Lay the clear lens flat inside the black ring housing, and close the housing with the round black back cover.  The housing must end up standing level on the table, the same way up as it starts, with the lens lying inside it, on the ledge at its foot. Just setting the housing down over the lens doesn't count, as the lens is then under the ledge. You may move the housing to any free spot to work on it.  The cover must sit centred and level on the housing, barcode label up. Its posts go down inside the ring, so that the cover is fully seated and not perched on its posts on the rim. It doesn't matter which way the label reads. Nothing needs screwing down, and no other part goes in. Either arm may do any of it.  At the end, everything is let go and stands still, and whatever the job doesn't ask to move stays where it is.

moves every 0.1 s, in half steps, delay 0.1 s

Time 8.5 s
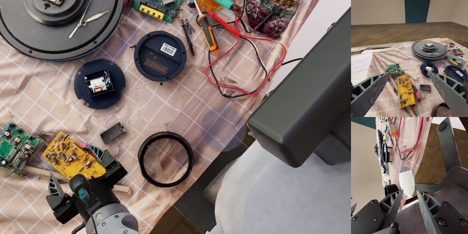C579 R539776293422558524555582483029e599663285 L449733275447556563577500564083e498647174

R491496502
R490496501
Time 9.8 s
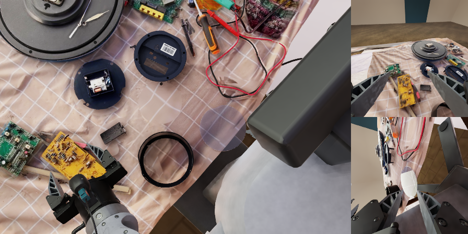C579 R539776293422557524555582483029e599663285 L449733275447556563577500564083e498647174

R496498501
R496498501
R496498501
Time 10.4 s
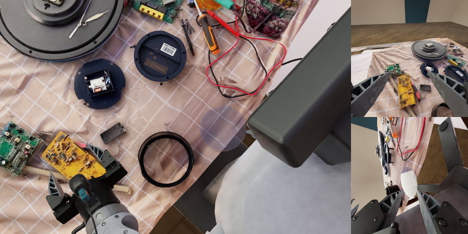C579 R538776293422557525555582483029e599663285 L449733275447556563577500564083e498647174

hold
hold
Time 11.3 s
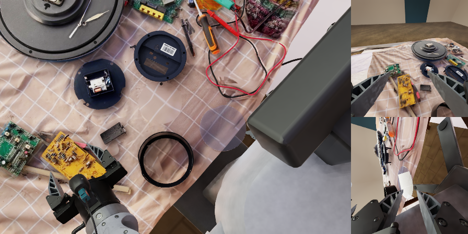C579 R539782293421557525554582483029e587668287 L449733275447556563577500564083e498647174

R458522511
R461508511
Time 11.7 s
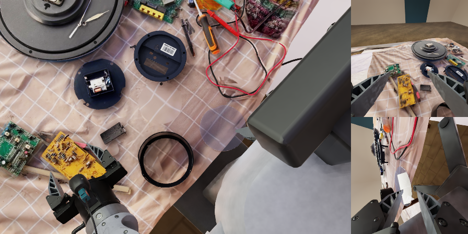C579 R533784295422557525555582483029e575671290 L449733275447556563577500564083e498647174

R496496501501500501471
R499496501500500500485
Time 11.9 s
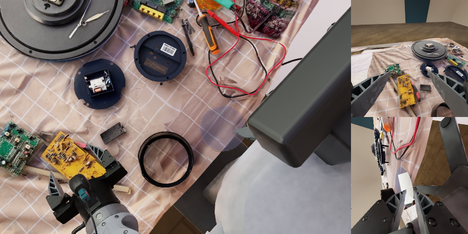C579 R532784295421556525554583483013e575671290 L449733275447556563577500564083e498647174

R500500500500500500488
R503500500500500497489
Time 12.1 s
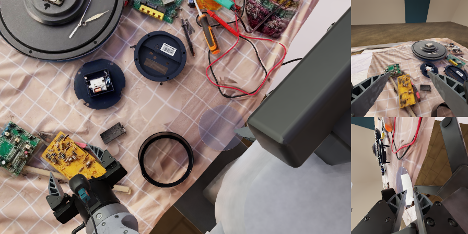C579 R532784295421556525553583483012e576671289 L449733275447556563577500564083e498647174

R503502500500500497489
R507500499e480504505
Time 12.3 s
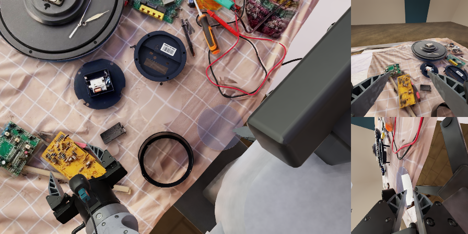C579 R531783295421556525554583483012e579671289 L449733275447556563577500564083e498647174

R507502499e469506507
R507502499e463508510
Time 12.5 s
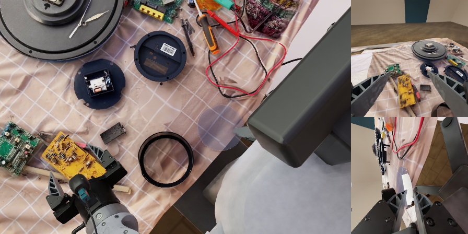C579 R531783295421556525554583483012e580670288 L449733275447556563577500564083e498647174

R504504499e461508511
R504504499e463508512
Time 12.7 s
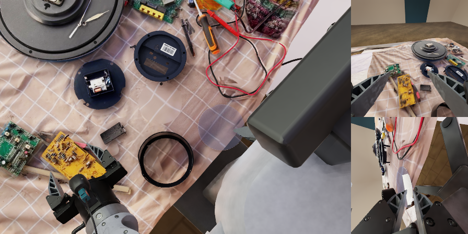C579 R532783295421556525554583483012e580670288 L449733275447556563577500564083e498647174

R504504499e465508513
R504502499e468508513
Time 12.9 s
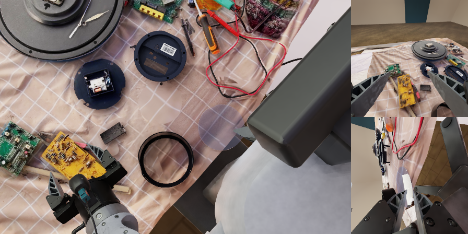C579 R532783295421556525554583483012e579670288 L449733275447556563577500564083e498647174

R504502499e468508513
R504502499e465508515
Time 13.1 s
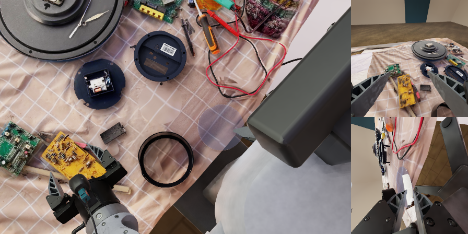C579 R532783295421556525554583483012e580670288 L449733275447556563577500564083e498647174

R504498499e516496496
R503494500e530492491
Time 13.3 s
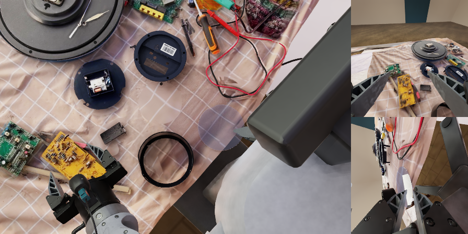C579 R531783295422557525554582482012e582670287 L449733275447556563577500564083e498647174

R504484499
R504476499
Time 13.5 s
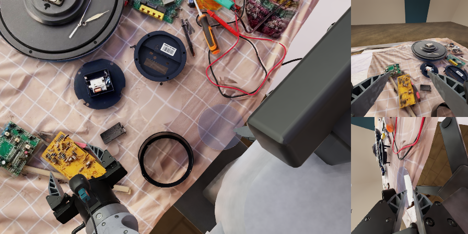C579 R531782296422557525554582483011e586668286 L449733275447556563577500564083e498647174

R501470499
R500468497500498500491
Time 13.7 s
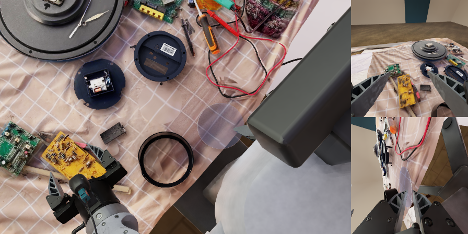C579 R531779296422557526554582483008e592666284 L449733275447556563577500564083e498647174

R496468498500498500493
R493470498500498500494
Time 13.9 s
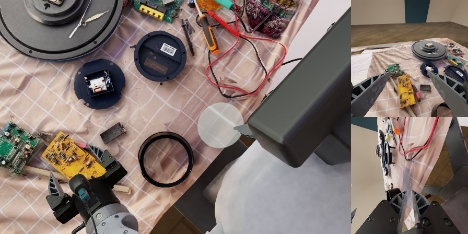C579 R530776296422557525554582483005e596664283 L449733275447556563577500564083e498647174

R492464500
R490460501
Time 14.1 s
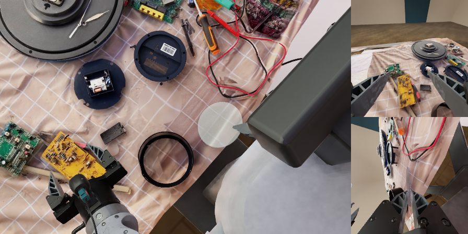C579 R529773296422557525555582483003e600661281 L449733275447556563577500564083e498647174

R490440504
R488422505
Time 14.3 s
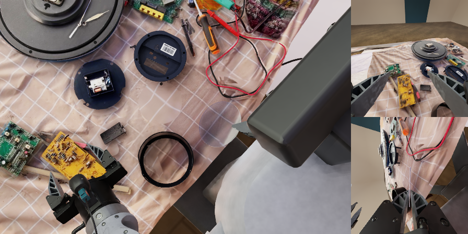C579 R528768297422558525555582482002e605658280 L449733275447556563577500564083e498647174

R479426500501484501499
R469438493500470500499
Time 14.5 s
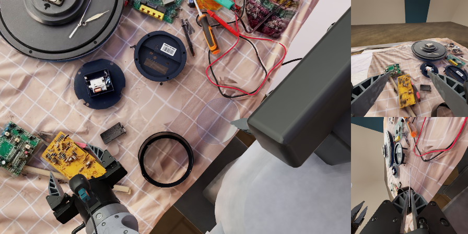C579 R526760297421558521556581485002e611654281 L449733275447556563577500564083e498647174

R451458485501450499499e527492551
R442476475501436499499e508512571
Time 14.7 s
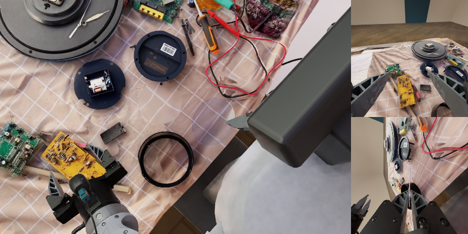C579 R522756294420559507559581494002e614653286 L449733275447556563577500564083e498647174

R433484483503432500499
R431484484504430499499
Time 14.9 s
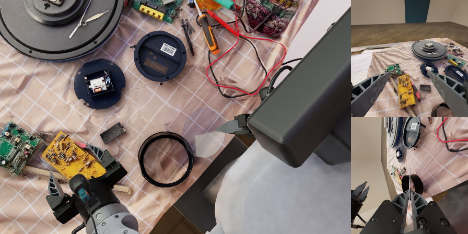C579 R516756291421560486559580508002e613655294 L449733275447556563577500564083e498647174

R431484487504434499499
R431484487504436502499
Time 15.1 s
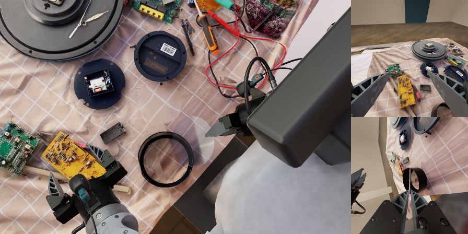C579 R510755288428561468557579523002e609658302 L449733275447556563577500564083e498647174

R448488493504454502499
R462494503504472502499
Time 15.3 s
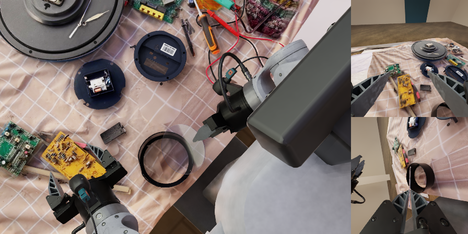C579 R504753287434561456551579534002e605661308 L449733275447556563577500564083e498647174

R485500498501486499499
R493498501
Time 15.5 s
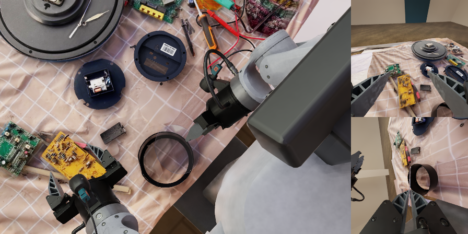C579 R503753287437562453549578537002e602662310 L449733275447556563577500564083e498647174

hold
R499496496
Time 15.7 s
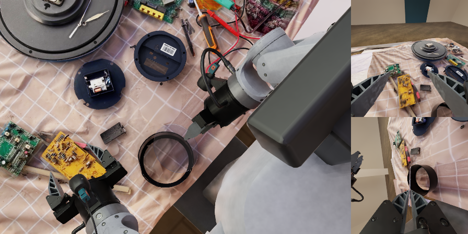C579 R503753287438562453550578538002e602663311 L449733275447556563577500564083e498647174

R499498496
R499498496
R499498496
R499498496
R499498496
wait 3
R492508494
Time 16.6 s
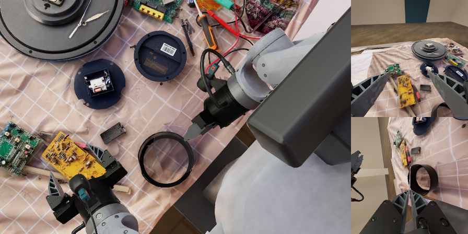C579 R503753287438562452550578538002e602663311 L449733275447556563577500564083e498647174

R484518488
R474536480
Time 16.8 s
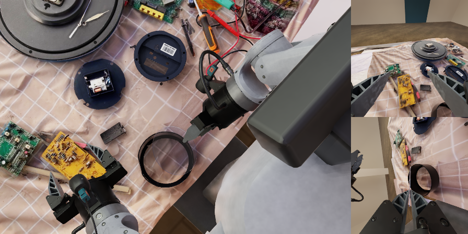C579 R501756285438562452549578538002e599664310 L449733275447556563577500564083e498647174

R464546476
R470548479499500501499
